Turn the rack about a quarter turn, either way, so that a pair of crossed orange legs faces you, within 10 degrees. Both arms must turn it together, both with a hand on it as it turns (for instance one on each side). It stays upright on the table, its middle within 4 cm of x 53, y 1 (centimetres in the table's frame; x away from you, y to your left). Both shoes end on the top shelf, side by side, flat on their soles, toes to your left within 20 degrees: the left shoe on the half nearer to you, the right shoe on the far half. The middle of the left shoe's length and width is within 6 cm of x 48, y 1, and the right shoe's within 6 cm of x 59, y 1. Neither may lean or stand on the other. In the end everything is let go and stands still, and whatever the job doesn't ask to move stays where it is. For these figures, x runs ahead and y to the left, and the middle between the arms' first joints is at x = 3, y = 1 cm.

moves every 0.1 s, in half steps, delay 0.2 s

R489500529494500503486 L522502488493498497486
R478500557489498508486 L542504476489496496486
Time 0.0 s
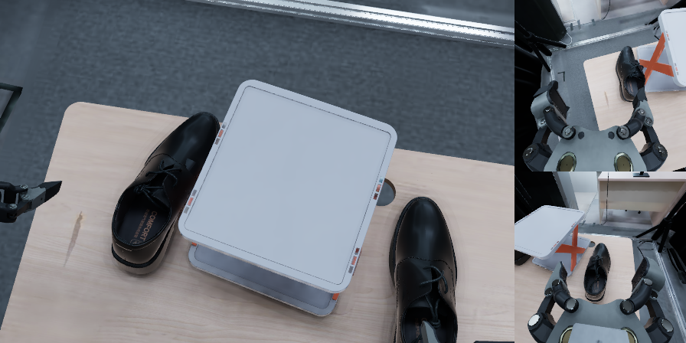C569 R568706284503527596600501497121e558685145 L424702332532558575591502459121e421698216

R472490575492498510491 L557504471489498494491
R484488552497500505500 L539504478493500495500e491500483
R481490550497498505486 L539502478491498496485e482498483
R477500561491498508486 L543506471487498496485
R474494574492498510491 L559506468487498496490
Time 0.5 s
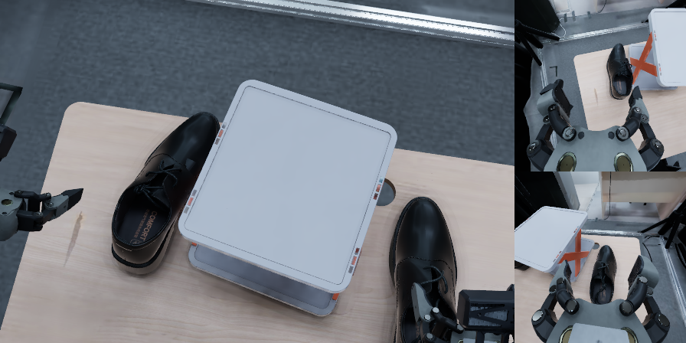C569 R564707295501535594600506497106e558693157 L433702327532563571593494463105e424698213

R482490552495500507500 L539504480493498497500
R482490552495500507485 L541502478493500495485e480498490
R475496562491498508485 L543504471489498494485e472496491
R472492575492498510491 L555506467487500496491
R481490550495498507500 L539504478491500498500
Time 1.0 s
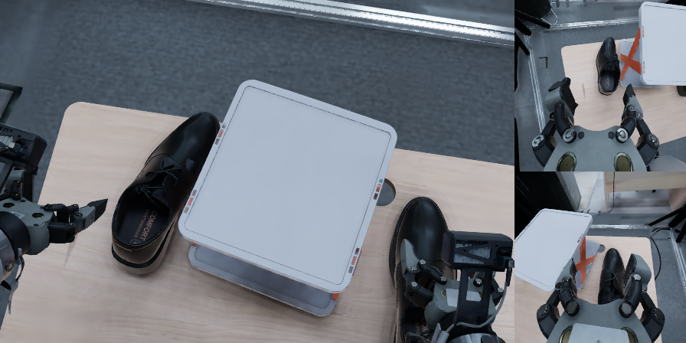C569 R559708308498544590599512497085e558700175 L443704321533568566593487466084e423698211

R481492550495498507486 L541502480491498496485e485498499
R477498561489500508486 L546504473489496494485e480496500
R470494575489498508490 L555506467487500496491
R479490551495498505500 L536504477491500498500
R481492550495500507485 L539500480493498495485e483498505
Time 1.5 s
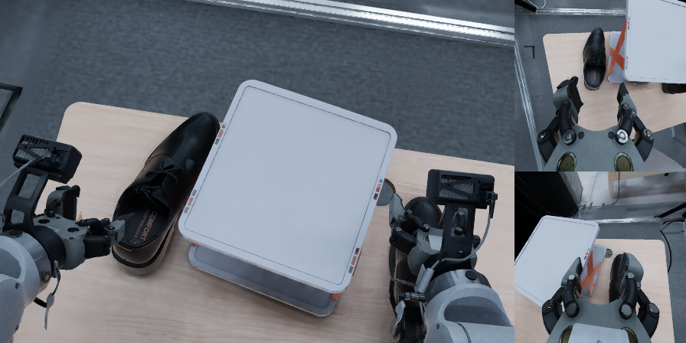C569 R554708323494551586598519496067e556703194 L454705314534573559593480470066e421698211

R477498561489500508486 L546500475489496496485e478496510
R469494573490498510491 L557504469487500496490
R479490551495498505500 L539500480493500497500
R479494549493498505486 L539498480493500495485e482496512
R477498559489498508486 L546500475489498494486e473494519
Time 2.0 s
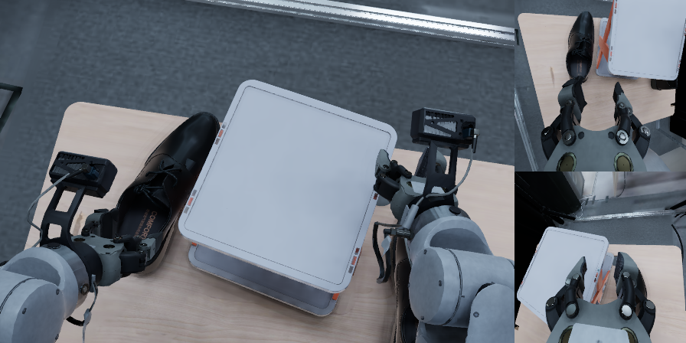C569 R549708337490557582597524495052e554701212 L465706308535577553593475475051e419698212

R471494573490498510491 L553502469489498496491
R481492550493500507500 L537500481493500497500
R481492549493500505485 L537502481493500497485e463488532
R477496559489498508486 L544502475489498496485e459484543
R471494573490498510491 L553504469489500496491
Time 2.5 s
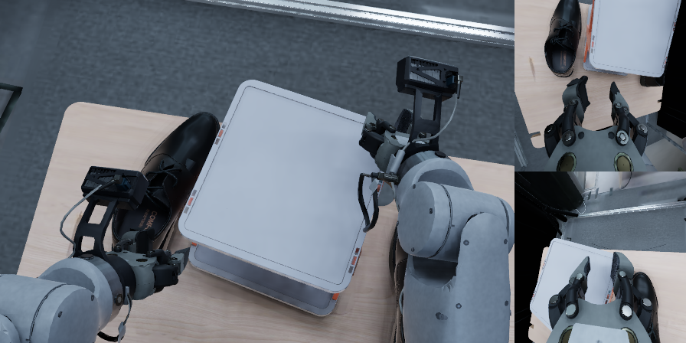C569 R544708350486562577595529494036e552695227 L475707302537580547593468480034e415696217

R483492550493500507500 L535502481493500497500
R483492548493500505486 L537504481491500498487e486490533
R480496557491500508486 L542504478489498496486e484486544
R477492559491498508491 L542504478491500498491
R481492549493498505500 L535504481493498497500
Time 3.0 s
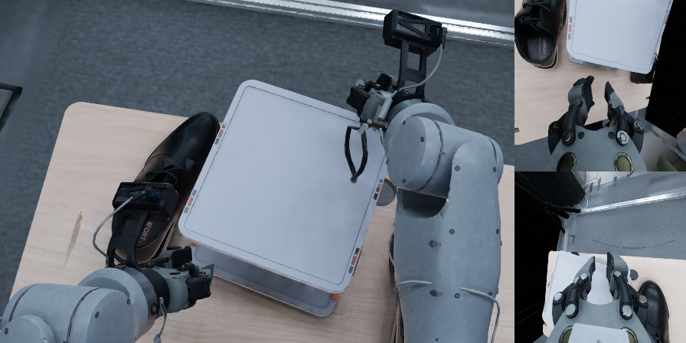C569 R539708363481568571593535492016e550685241 L485708296540583540592463486014e410694225

R489492529 L520502488
R489502516497500505490 L518508499496500499493
R486512513497500505490 L519514504496500499493
R486514513496500503500 L521516504
R486510511496500503500 L517512503
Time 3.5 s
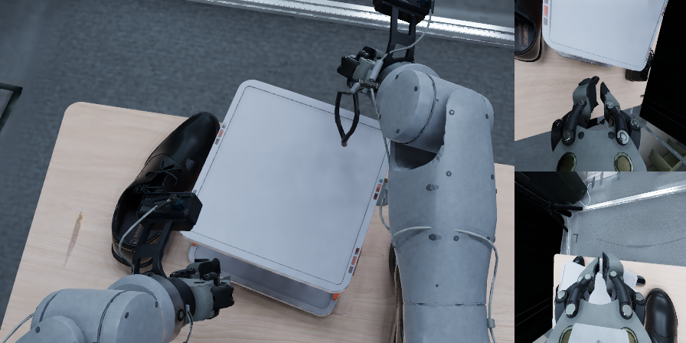C569 R535709371478570567592538491002e550675250 L492710293541584536591461489001e410693229

R489506508 L515510501498500498500
R489504508498498502500e508486511 L513510504
R491506508498498502500e510484510 L513508504
R500508508498500500500 L513508502498500498500
R499506506 L511506502
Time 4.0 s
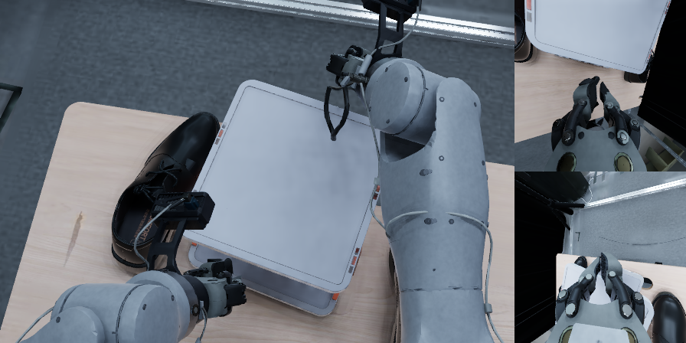C569 R532712373475571565591540491000e549671253 L495713294541584535591460490000e413694229

R499500504 L507504503
R496498503
R498498500
R498498500
hold
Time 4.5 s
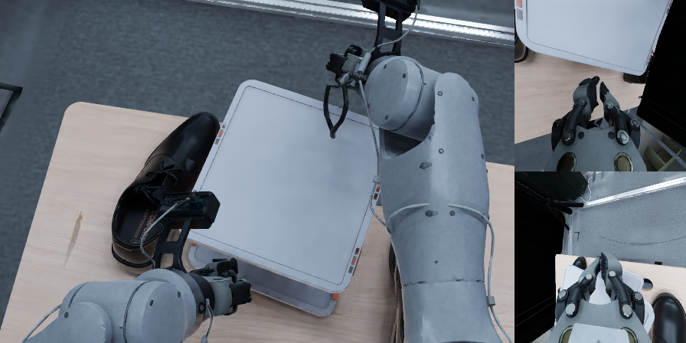C569 R532713374475572565591540490000e550669254 L496714294542584534591459491000e415695229

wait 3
R501522494 L504530499
R504544487498502500500 L506560501
R506538487 L503550493
R501528484 L501532504
R498526480 L506526519
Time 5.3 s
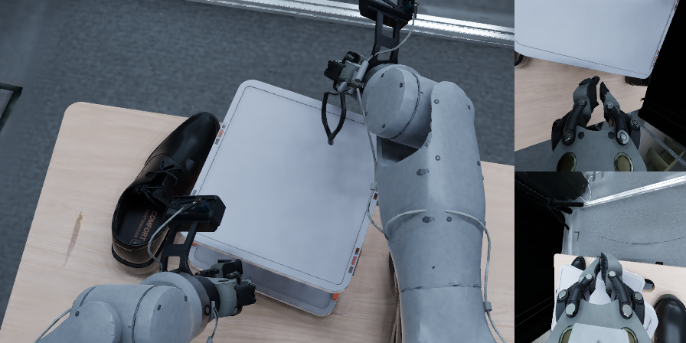C569 R531716373475572565591541490000e550671253 L498719295542584535591459489000e416695227

R495524474 L505520524
R493512475 L507506523
R501502471 L494498511500504500500
R501508461494500501500 L480496500500506500500
R507518440490502500500 L461496489500508502500
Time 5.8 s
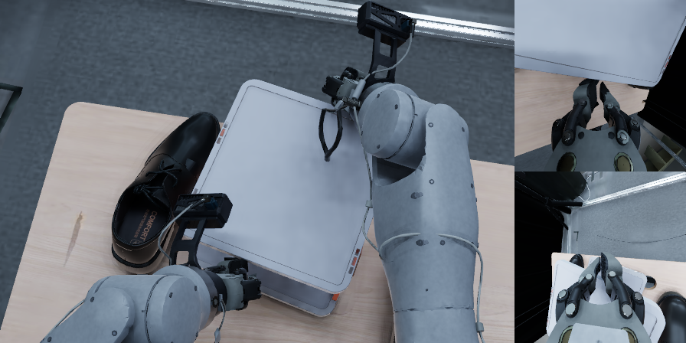C569 R531719369476571566591541489000e549677248 L500725298542585532590459489000e418696226

R508522423488502500500 L453496480500512502500
R510524417486502501500e518550446 L451498477498512500500
R512526414486504501500e520546445 L451500477496512501500
R514526414486502501500 L454498482498512502500e441478501
R512526414486502501500 L458500484498512502500e437472510
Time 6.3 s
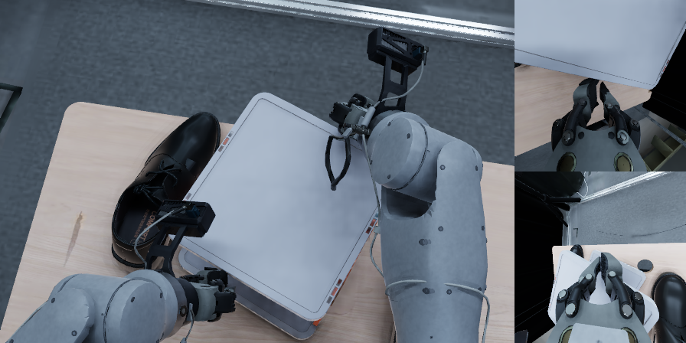C569 R533718358476573564590542485000e550686240 L492725293545585527589459481000e411695224

R512526416484504501500 L461500489498514502500
R500500500500500500500 L500500500500500500500
R500500500500500500500 L500500500500500500500
R497502515 L502500491
R498500513 L490500500
